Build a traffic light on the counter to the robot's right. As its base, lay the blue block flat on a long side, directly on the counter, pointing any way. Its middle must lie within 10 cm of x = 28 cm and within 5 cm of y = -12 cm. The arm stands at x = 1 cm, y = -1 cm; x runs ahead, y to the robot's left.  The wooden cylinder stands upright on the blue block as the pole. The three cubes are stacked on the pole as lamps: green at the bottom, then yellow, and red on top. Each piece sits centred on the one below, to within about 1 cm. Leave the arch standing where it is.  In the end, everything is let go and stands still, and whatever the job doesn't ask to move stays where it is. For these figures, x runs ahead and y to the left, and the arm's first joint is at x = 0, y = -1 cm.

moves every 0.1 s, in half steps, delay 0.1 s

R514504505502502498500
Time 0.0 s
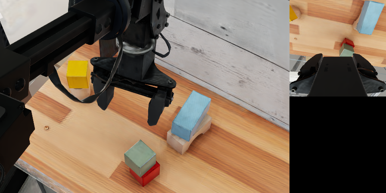C557 R494623328493598481407501536056

R525510507504504498500
R543516515510510497500
R557526516512516497500
R559526514512516497500
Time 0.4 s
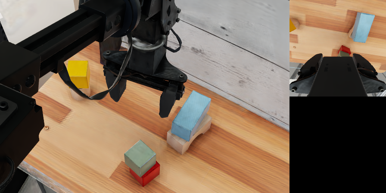C557 R499624332497599489408501540056

R549524509510514499500
R538520506508510499500
R522514500504506502500
R516514500502506502500
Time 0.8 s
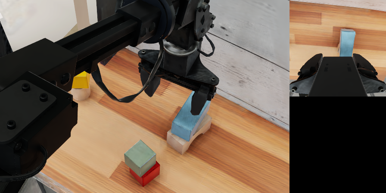C557 R508627335500600496411502546056

R518516502504508500500
R516516502504506502500
R514514499502506502500
R510512499502506502500
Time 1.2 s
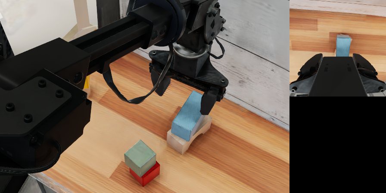C557 R512629336502600499412502548056

R508514497
R508516497502504504500
R508518497
R504514496500504502500
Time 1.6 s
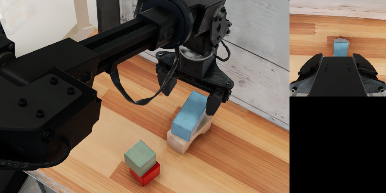C557 R514631337502600501413501550056

R503508494
R501504494
R499506494
R499506494
R499504494
R499504494
R498504496
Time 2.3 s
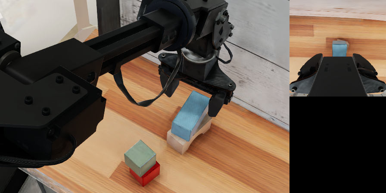C557 R514631337503600501414501550056

hold
hold
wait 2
R499514494500500502500
R497524492500500504500
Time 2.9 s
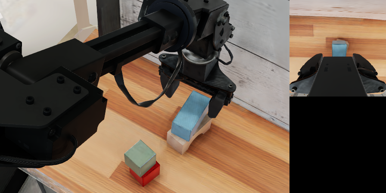C557 R514632337502600502414501551056

R499524490498500504500
R501522492
R500518496
R500516496
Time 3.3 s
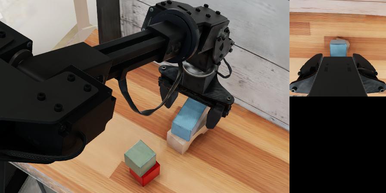C557 R514637336500600501414500551056

R500512498
R500512500
R500514500
R500512500
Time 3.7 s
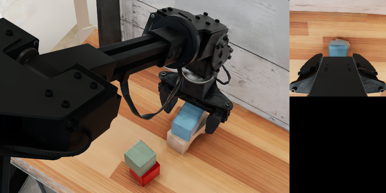C557 R514639335500600501414500551056

R500508498498498502460
R500502500500498500460
R502500500500500500460
R502498500500500500473
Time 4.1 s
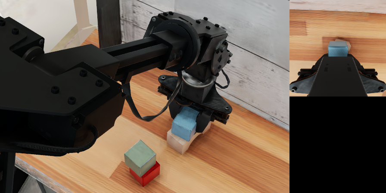C557 R514641335499600500414499551029

R500498502500500500473
R500498502500500500473
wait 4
R500484498
R500466498
R502466478
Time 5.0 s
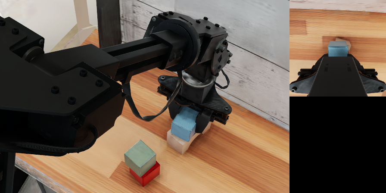C557 R513640334498600498414499551029

R508470461500500496490
R516486439
R523502432503502494490
R524504444503504494490
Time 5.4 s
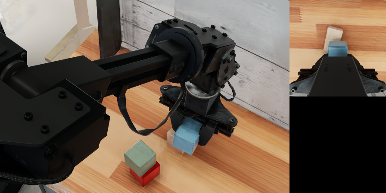C557 R515637326498600498414499551029

R527512453
R529520457498500498490
R526520461
R527520471
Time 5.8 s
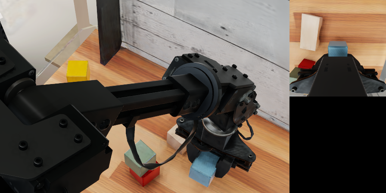C557 R520640317499600499415500553029

R526520479498502498490
R522520482
R515512488
R509512493
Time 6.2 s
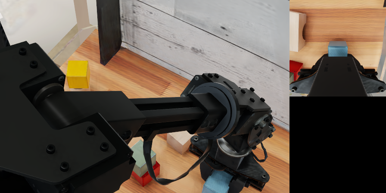C557 R523644313499600499416500555029

R506512497
R504516496
R502512498
R502512498
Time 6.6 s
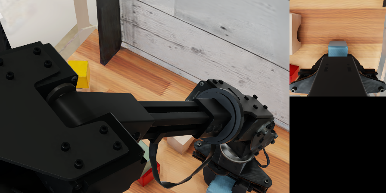C557 R524646313500600499416500555029

R502510496
R500510498
R500508498
R500506498498498500519
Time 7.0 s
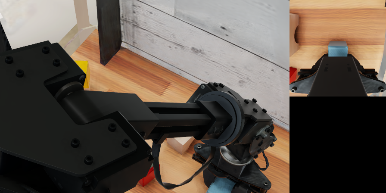C557 R524648313500600499416500555029

R500502498498498500519
R502502498500498500516
hold
hold
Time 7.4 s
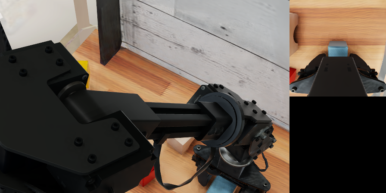C557 R524648313500600499416500554046

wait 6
R500480500
R500460500
R489438509500492500509
R484412522504484496509
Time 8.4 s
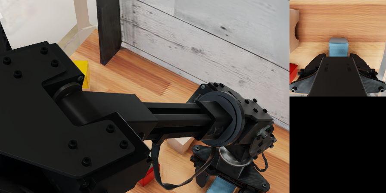C557 R523645312497600497416499554047

R466426537504482496505
R453448547504484496500
R442460550502482500500
R440470550502482500500
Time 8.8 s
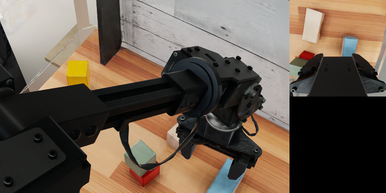C557 R518634317499600498411500545054

R438478554502482498500
R436482556502480498500
R456486536502486500500
R454490533500486502500
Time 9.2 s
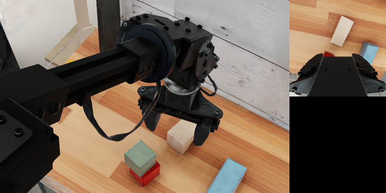C557 R507631326500600499406500534054

R445494542500486502500
R432498551500482502500
R452498533500488502500
R452496533500488502500
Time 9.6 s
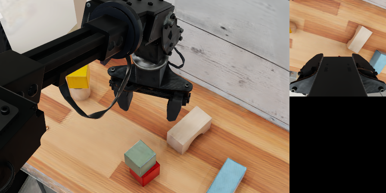C557 R499629334501600499403501525054

R443496542500486502500
R432496551500482502500
R452498531500488502500
R453500529500488502500
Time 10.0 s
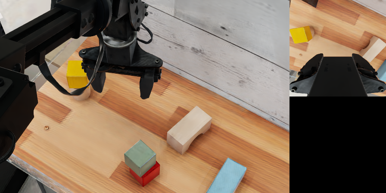C557 R490629341501600500401501516054

R448500537500488502500
R444502538500486502500
R459502522498490504500
R468504517498494504500
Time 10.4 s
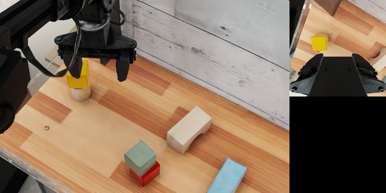C557 R483629347501600500400501509054

R470506519500494502500
R468506519500494502500
R470504515500494502500
R474504513
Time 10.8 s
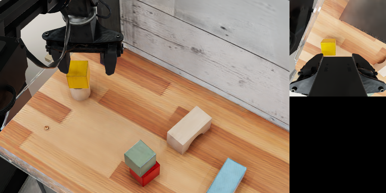C557 R479630350501600500400501504054

R483502508
R485504508502498502500
R485508508
R483510510
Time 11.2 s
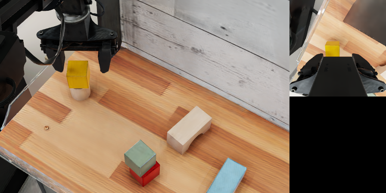C557 R477631351501600500400501503054

R483512510502498502500
R487506509
R487502505
R490500503
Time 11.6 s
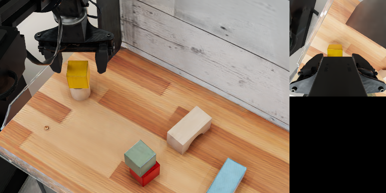C557 R476633352501600500400501502054

R490500503
R490498503
R492498503
R494498503
hold
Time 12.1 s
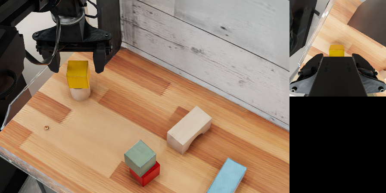C557 R475633353500600500400500502054

hold
hold
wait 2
R500512498498500500500
R502520498
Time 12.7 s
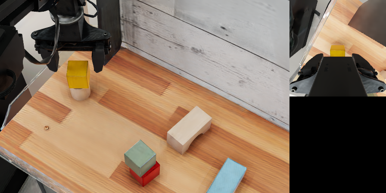C557 R474633353500600501400500502054

R502520498
R502518498498498498500
R502518496
R503518494
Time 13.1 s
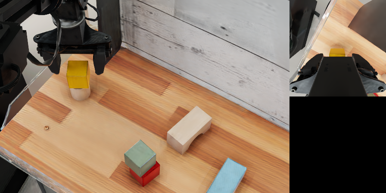C557 R475636354500600501400500502054

R501514494
R500514496
R500516496
R502512496498500498460
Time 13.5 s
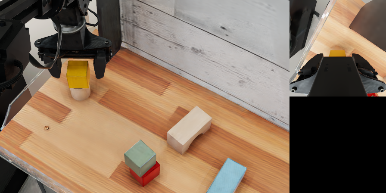C557 R475638354500600501400500502054

R503508494498500498460
R502504496498500500460
R502502496498498500473
R502502496498498498473
